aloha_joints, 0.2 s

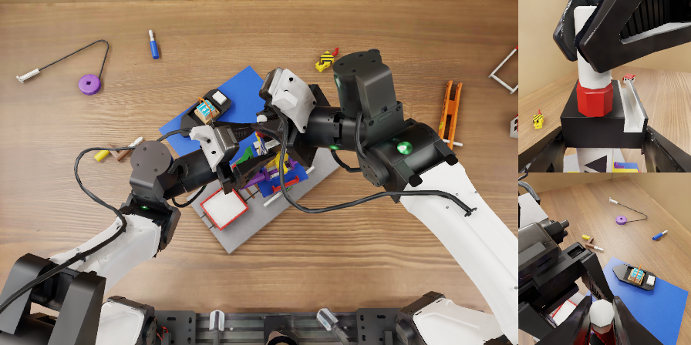R joints 28 80 68 -25 -35 -23, 304 22 289, 31 81 -49, 93 -37 -1, 16. L joints -18 83 24 56 49 1, 298 23 223, 40 -91 -2, -91 -40 3, 51. Camera 29 21 890, 31 1 -95, -1 -100 -1
[-0.309, 1.446, 0.419, 0.976, 0.849, 0.017, 0.57, 0.486, 1.390, 1.191, -0.443, -0.608, -0.395, 0.18]

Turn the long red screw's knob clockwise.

[-0.309, 1.446, 0.419, 0.976, 0.846, 0.017, 0.51, 0.476, 1.432, 1.226, -0.442, -0.616, -0.403, 0.15]
